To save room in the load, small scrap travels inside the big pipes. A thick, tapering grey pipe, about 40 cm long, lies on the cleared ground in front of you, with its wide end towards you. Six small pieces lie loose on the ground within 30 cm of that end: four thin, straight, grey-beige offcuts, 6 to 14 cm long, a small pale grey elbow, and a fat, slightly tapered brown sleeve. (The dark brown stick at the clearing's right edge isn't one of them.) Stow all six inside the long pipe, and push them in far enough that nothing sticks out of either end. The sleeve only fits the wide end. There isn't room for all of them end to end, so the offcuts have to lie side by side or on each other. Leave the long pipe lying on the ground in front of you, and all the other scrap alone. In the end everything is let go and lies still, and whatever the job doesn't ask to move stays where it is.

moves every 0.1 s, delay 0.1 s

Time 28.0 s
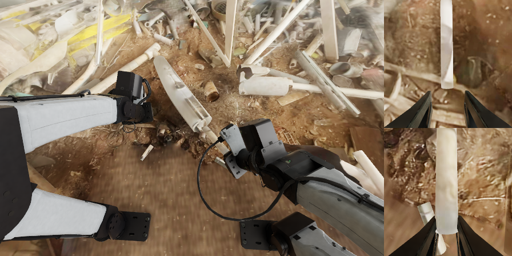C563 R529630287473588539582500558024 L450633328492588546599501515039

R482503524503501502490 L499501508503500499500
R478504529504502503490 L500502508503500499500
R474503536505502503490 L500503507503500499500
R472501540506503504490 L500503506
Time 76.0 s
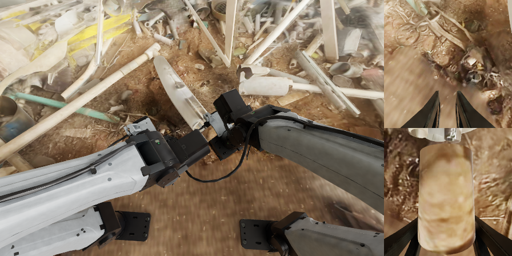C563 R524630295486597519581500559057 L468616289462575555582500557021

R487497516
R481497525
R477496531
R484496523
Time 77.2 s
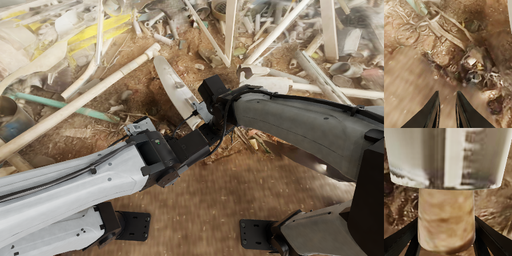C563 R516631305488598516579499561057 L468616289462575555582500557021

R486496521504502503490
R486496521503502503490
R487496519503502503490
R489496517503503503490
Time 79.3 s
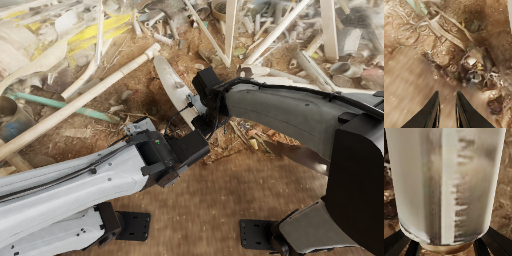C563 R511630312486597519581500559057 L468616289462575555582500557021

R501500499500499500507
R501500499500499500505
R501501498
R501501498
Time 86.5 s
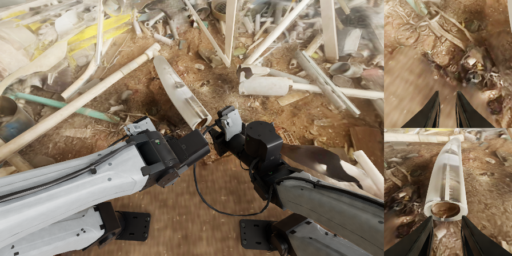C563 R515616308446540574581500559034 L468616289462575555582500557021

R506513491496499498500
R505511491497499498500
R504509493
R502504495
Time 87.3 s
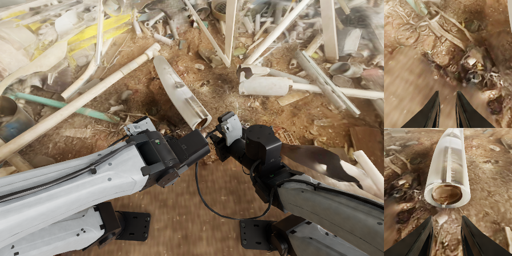C563 R516620305447545572580500560034 L468616289462575555582500557021

hold
hold
R507493499500500500535 L494496502500500500540
R515486497500499500535 L488491504500500500540
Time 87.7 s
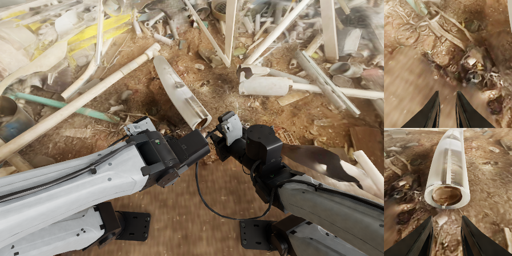C563 R517620305447545572580500560042 L468616289462575555582500557030

R524480505498496498519 L485488505499504500531
R527481512496492497500 L484486504498508499510
R520488513494490496500 L488490502497510500505
R516490513493486496500 L489495500496512500500
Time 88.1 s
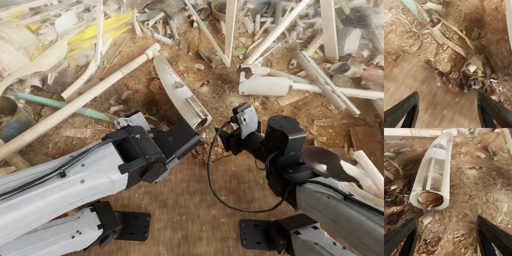C563 R527612309448544574582499558068 L464612291464575556583498556069

R515493513491484495500 L491498500495514501500
R518492516491484495500 L491498501495514500500
R520488517493484495500 L493496502495515500500
R519489515492483496500 L494496503495516499500
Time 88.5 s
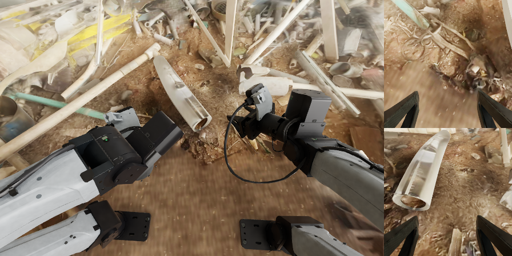C563 R535607317445550567576497565068 L460609292470577556588500548069

R518491513492483497500 L495497502495516499500
R517488511492484497500 L495497502496516499500
R514487507492485497500 L497498503496516499500
R511487504492486498500 L498499503497515499500
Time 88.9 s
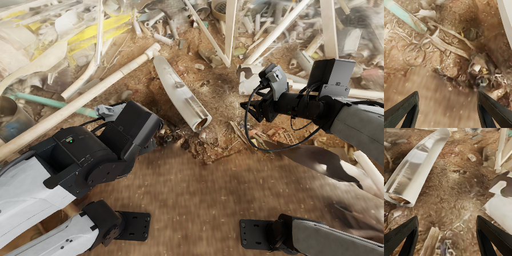C563 R544602326441555559568496573068 L456606292477580556593501538069

R508490501492488499500 L500499503498514499500
R502498495492491501500 L503500503499511499500
R499499493492493501500 L503499503500509498500
R498497494493494502500 L502498504500507498500
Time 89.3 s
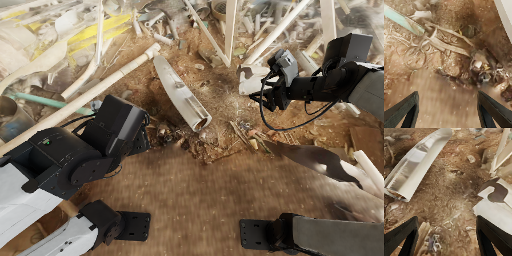C563 R549597329438559552561495579068 L454606292482582554596503528069

R500492499495495502500 L501497504501505498500
R501492500496496502500 L501496505502505498500
R501494499495496502500 L502494505502504497500
R500495499495496503500 L501493506503504497500
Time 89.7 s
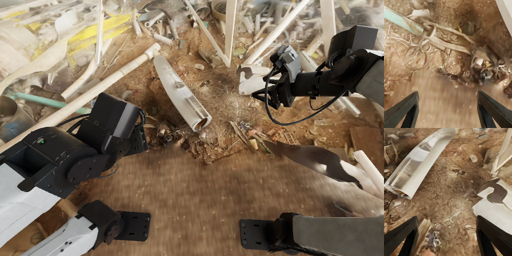C563 R550595329438561549558495581068 L453606292483583553597504524069

R500495499495497503500 L501493506503504497500
R499495498495497503500 L502492506503504497500
R498497498495497503500 L503492506503503497500
R497499498496498503500 L505492506504502497500
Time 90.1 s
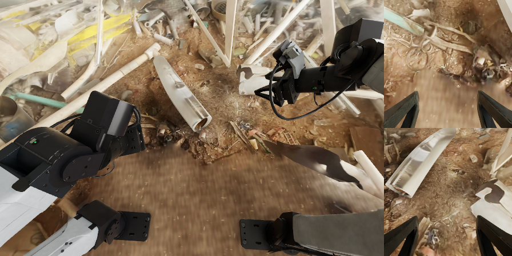C563 R551593330437562547557495582068 L452606292485584552597504523069

R497501498496498504500 L505492506504502497500
R496501498496499504500 L505492506504501497500
R496501498496499504500 L505492506504501497500
R497501498496499504500 L504492506504501497500
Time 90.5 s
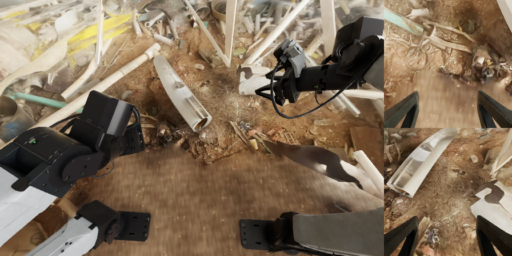C563 R551592330437562546556496583068 L452606292485584552598504522069

R497501499497499503500 L504493506504501498500
R498499499 L502496504503500498500
L501498503
hold
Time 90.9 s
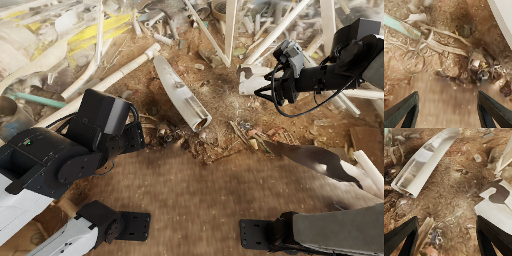C563 R551593329435562544556500583068 L453604293488583555598501521069

hold
hold
hold
hold
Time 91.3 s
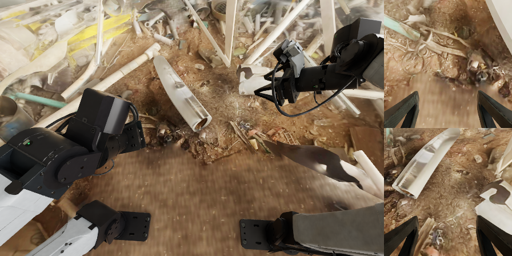C563 R550593329434562543555501583068 L453604294488582556598500521069

hold
hold
hold
hold
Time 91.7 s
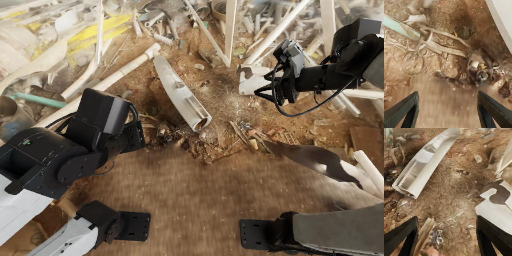C563 R550593329434562543555501583068 L453604294488582556598500521069

hold
hold
hold
hold
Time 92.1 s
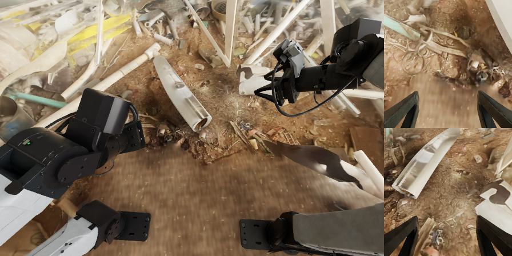C563 R550593329434562543555500583068 L453604294488582556598500521069

hold
hold
hold
hold
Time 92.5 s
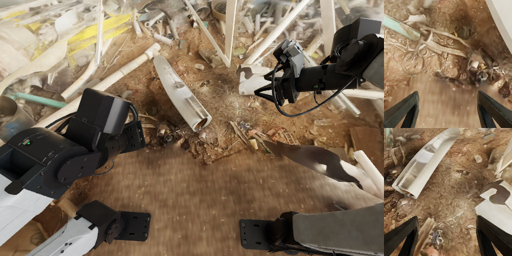C563 R550593329434562543555500583068 L453604294488582556598500521069

done
